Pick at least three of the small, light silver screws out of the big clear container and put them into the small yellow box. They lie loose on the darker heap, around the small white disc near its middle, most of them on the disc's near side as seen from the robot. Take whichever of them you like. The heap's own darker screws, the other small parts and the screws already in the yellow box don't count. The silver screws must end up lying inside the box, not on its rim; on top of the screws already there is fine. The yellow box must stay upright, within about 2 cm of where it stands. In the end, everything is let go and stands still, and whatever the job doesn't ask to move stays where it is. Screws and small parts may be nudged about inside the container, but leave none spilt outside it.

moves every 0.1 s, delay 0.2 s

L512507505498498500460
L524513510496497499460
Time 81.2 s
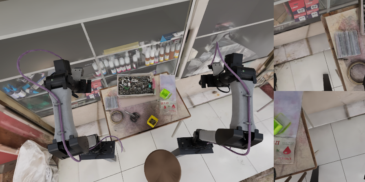C559 R600662359497589545600501504090 L423663351497589546600502503090

L534520513495495499460
L533523515495492499462
L528522514496490500472
L527521515497489500490
L527521516497489500500
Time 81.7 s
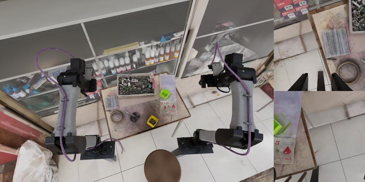C559 R600662359497589545600501504090 L436668355500591541600500501019

L528521516497490500500
L528522516497490500500
L529522515497490500500
L529522515497491501500
L529523515497491501500
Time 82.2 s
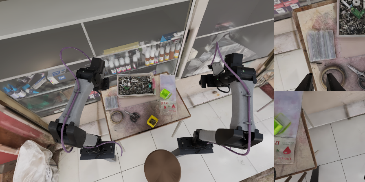C559 R600662359497589545600501504090 L450676361498593536600499507014

L529522516498491501500
L529518516499491500500
L530516518499491500500
L531515519500492500500
L531516518499492500500
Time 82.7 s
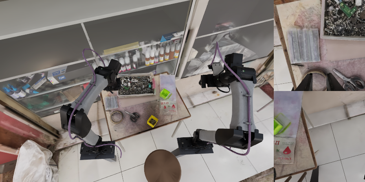C559 R600662359497589545600501504090 L464688365496596529599500513014

L531519516499492500500
L531519517498492500500
L530519516498493501500
L530520516498493501500
L530522514498493501500
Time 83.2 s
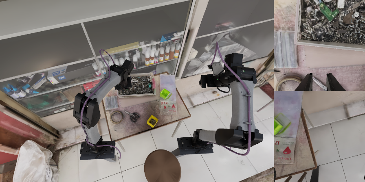C559 R600662359497589545600501504090 L478696372496597525598499519014

L529522513497493501500
L527521513497493501500
L522519511497494501500
L518516507497495501500
L513514503497496501500
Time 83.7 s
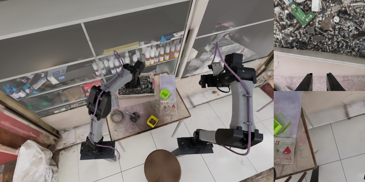C559 R600662359497589545600501504090 L492706378496598522597499524014

L510510501497496501500
L508509500497497502500
L507508499497498502500
L505509498497499502500
L504509496497499503500
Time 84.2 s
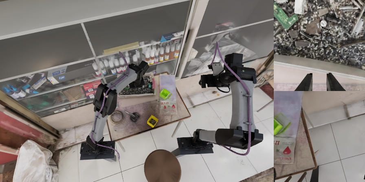C559 R600662359497589545600501504090 L498710382496598521596498528014

L504509497497499503500
L505509498497499502500
L503508498497499502500
L500506497497499503500
L499504496497500502500
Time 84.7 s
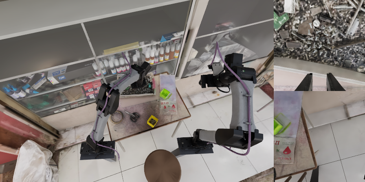C559 R600662359497589545600501504090 L501713382496598521596498528014

L498503495497500502500
L498503495497500503500
L498503495497500503500
L498503495497500503500
L498503494497500503500
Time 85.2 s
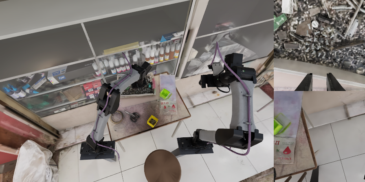C559 R600662359497589545600501504090 L501713383496598521596498529014

L497504494497500503500
L497503495498500502500
L497503496
L497503496
L497503496498500502500
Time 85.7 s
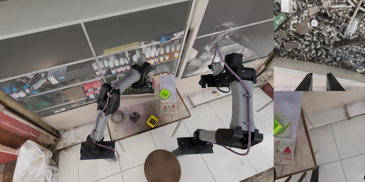C559 R600662359497589545600501504090 L502713383496598520596498528014

L497503496
L497503496
L497503496
L497503496
L497503496
L497503496
L497503496
L497503496
L497503496
L497503497
L498502497
L498502498
L499502499
L499502499
L499502499
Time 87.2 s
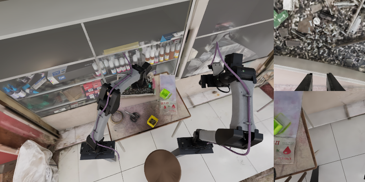C559 R600662359497589545600501504090 L501713382495598519596500528014

L494508507497500500500
L490515514495500499500
L487522520492500498500
L484522522492501497500
L488515516494501497500
L493512510495503496500
L497510507495503496500
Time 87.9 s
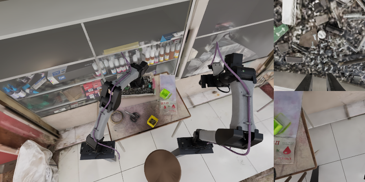C559 R600662359497589545600501504090 L497721387495599512595501530014

L499510508495503496500
L499508506496502497500
L496507504496501497500
L496506502496501497500
L498506503496501497500
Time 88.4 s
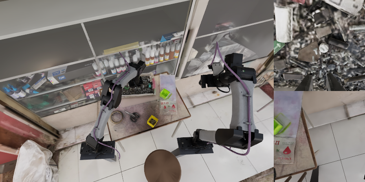C559 R600662359497589545600501504090 L496726390498600507596500528014

L498507504496501497500
L498508503496501497500
L497508502497501498500
L498505502
L498502502
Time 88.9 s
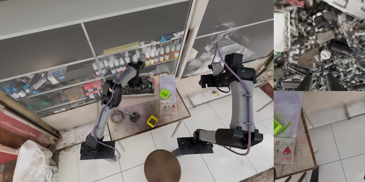C559 R600662359497589545600501504090 L496729390500600502596500528014

L499500502
L499499502
L499499503
L499499503
L499499502
L499499502
L498500502
L498500502
L498500502
L498500502
L498500502
L498500502
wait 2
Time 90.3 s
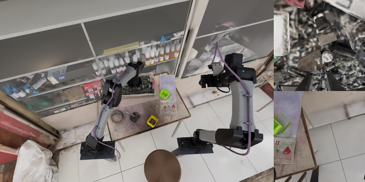C559 R600662359497589545600501504090 L495730391500600501596499527014

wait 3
L500499499
L499502499
L499505498499500501500
L499507498
L498509497
L498511496498500501500
L498511496
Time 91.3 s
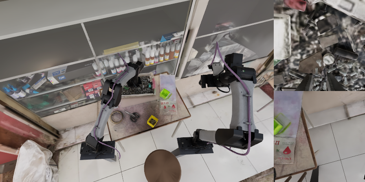C559 R600662359497589545600501504090 L495730391501600501596499527014

L498512496497500501500
L498513496497500502500
L498513496497500502500
L498511496
L497514495497500502500
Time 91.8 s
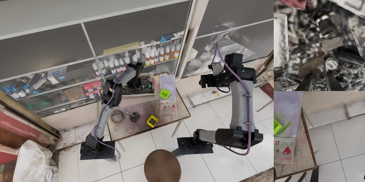C559 R600662359497589545600501504090 L495733390500600499596500527014

L497515495497500502500
L497518494496500502500
L500500500500500500500
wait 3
L500501499500500500487
L500501500500500500487
hold
hold
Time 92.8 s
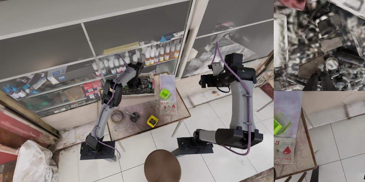C559 R600662359497589545600501504090 L495733390500600499596500527004

hold
L502478504505500498498
L504455508510500495498
L509443494509500496498
L514433480507500496498
L517442466504500498498
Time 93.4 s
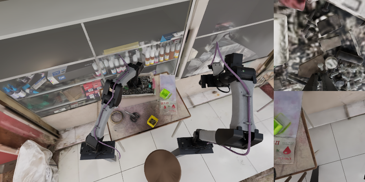C559 R600662359497589545600501504090 L495731391501600500596499527004

L519459456
L517475454
L515482455499498501498
L515481459500496501498
L516478463502496500498
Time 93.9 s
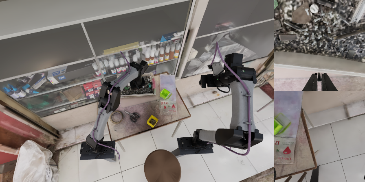C559 R600662359497589545600501504090 L502716378503600503597497524004

L518478462502497499498
L517480460502497500498
L515483462502496500498
L516485461502496499498
L516486461502496499498
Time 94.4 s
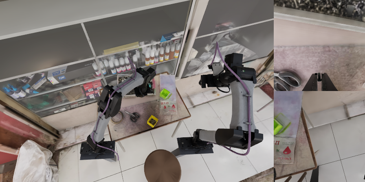C559 R600662359497589545600501504090 L509714362501600500597499524004

L516486463503496499498
L518487463503496499498
L518490462502496499498
L516491463502496499498
L516494462502496499498
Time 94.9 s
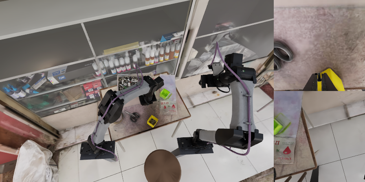C559 R600662359497589545600501504090 L516713346499600498597502524004

L516495462502496498498
L516496464502496498498
L514502469502496498498
L511506475502496497498
L508509480502496497498
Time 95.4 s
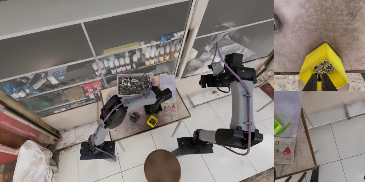C559 R600662359497589545600501504090 L523716331496600497597504524004

L507507485502496497498
L507500490502497496498
L505501496502497496498
L501503499502498497498
L499504499501498498498
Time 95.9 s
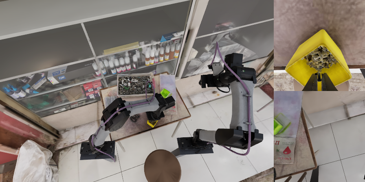C559 R600662359497589545600501504090 L526721324497600497597504525004

L499503500
L500503500
L499505499
L497507499
L497506499
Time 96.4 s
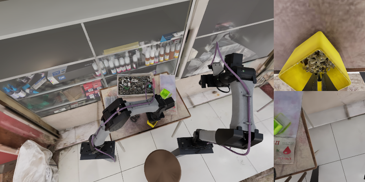C559 R600662359497589545600501504090 L527724325499600498597502526004

L497503499
L498501500
L497501499
L496501499
L496501499
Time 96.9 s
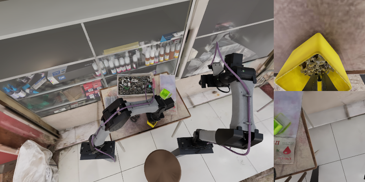C559 R600662359497589545600501504090 L527725325499600499597501526004

L496501499
L496501499
L496501498
L497501499
L498499499
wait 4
L499498500
L500498500
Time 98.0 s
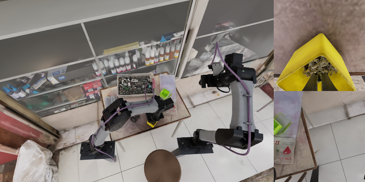C559 R600662359497589545600501504090 L526726324499600498596502526004

L501497501
L501497501
L501497501
L501497501
L501497501
L501497501
L501497501
L501497500
L501497500
L501497500501500499514
L501497500501500499509
L501497500501500499506
L500497500
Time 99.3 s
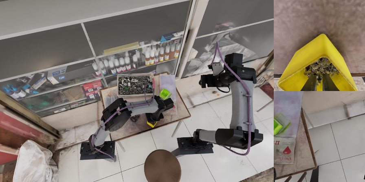C559 R600662359497589545600501504090 L526726324498600498596502527010

L500497500
L500497500
L500497500
L500473500
L500450500
L494449514
L487459527501499499500
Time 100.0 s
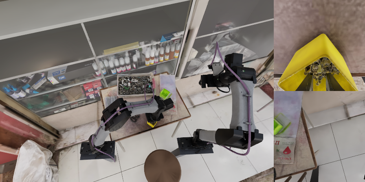C559 R600662359497589545600501504090 L526724324498600498596502527013

L476478533
L472492536499500504500
L477495536499502503500
L481498537500503502500
L487500526500503502500
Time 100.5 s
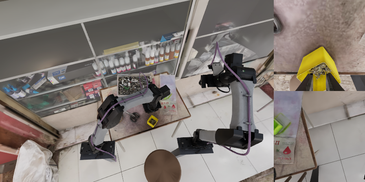C559 R600662359497589545600501504090 L521712337501600500594499533013

L487506526499503503500
L485509528498503504500
L483509536499503503500
L486508528499503503500
L485508528499503502500
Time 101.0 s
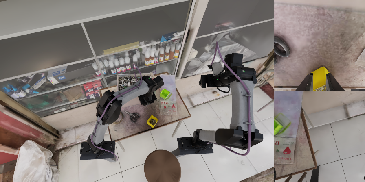C559 R600662359497589545600501504090 L515711350502600500594498534013

L486509529499503502500
L484510535499503502500
L487510528499502502500
L486511528498503503500
L486512528498503503500
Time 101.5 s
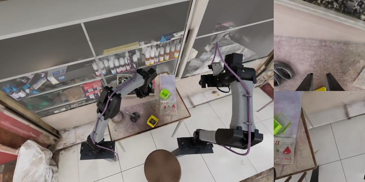C559 R600662359497589545600501504090 L509712364503600501593497536013

L484513535499503502500
L485513525498502502500
L484514526498502503500
L486516527498503502500
L485518534499502502500
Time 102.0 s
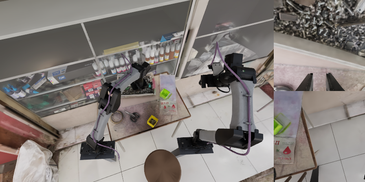C559 R600662359497589545600501504090 L503715376503600502592497538013

L487517524498502502500
L486520521497502503500
L489521516497503503500
L491522516498503502500
L491522514498503502500
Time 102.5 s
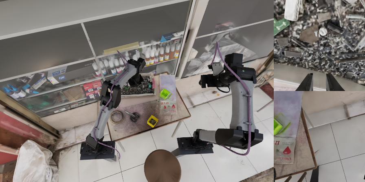C559 R600662359497589545600501504090 L498719388503600503592497540013

L491519512498503502500
L495518509499503502500
L497518504498503502500
L499518501498503502500
L499520502498502502500
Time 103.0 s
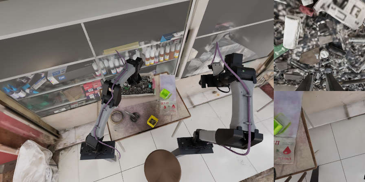C559 R600662359497589545600501504090 L495723393502600502592497539013

L499521503
L498522503
L498521503
L498518502
L498516501
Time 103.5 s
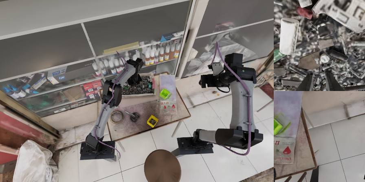C559 R600662359497589545600501504090 L495726394502600501592498539013

L498516500498502501500
L498515500498502502500
L498515499498502502500
L499514499498502502500
L499514499498502501500
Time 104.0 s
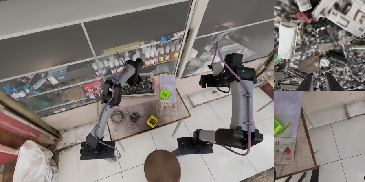C559 R600662359497589545600501504090 L495727394502600502592497539013

L499514499498502502500
L499514499498502502500
L499514500498502502500
L499514500498502501500
L499513500498502501500
L499512500
L499512500
L499513500
L499512500
L499512499
L499512499
L499512499
L499512499
L499512500
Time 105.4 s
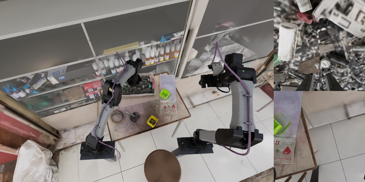C559 R600662359497589545600501504090 L495728394502600502592498539013

L500511499
L500510499
L500507500
L500505500
L500506500
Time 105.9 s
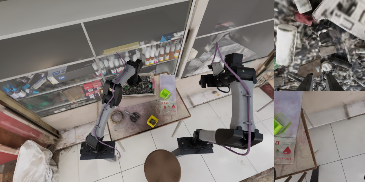C559 R600662359497589545600501504090 L495729394502600501593498538013

L500505501
L500505501
L500508501
L500509500499501501500
L500509500
L500511499498501502500
L499514499497500502500
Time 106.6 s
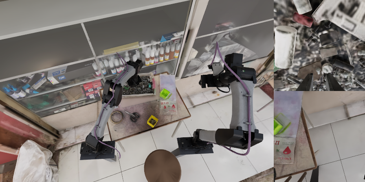C559 R600662359497589545600501504090 L495730394501600500593499537013

L499513498497500502500
L499510498
L498511497497501502500
L498512497497501502500
L498514496497500502500
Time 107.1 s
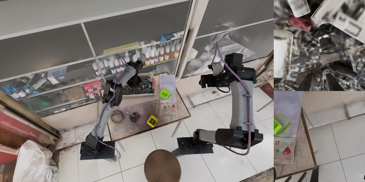C559 R600662359497589545600501504090 L495732394501600499593500537013

L500500500500500500500
hold
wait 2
L500501500500500500488
L500501500500500500488
hold
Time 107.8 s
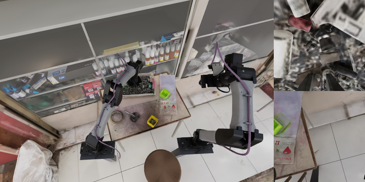C559 R600662359497589545600501504090 L495732394501600499593500537008

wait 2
L502478503504500498498
L504454508509500496498
L509443493508500496498
L514433477507500497498
L517441464505500498498
L521457457502500499498
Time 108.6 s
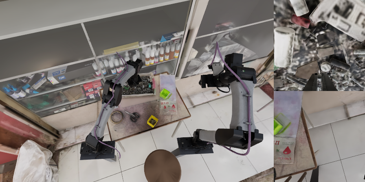C559 R600662359497589545600501504090 L495727394503600502593497537004

L521473457
L519482461501498501498
L518482463502497500498
L519479465503497499498
L521478465504497499498
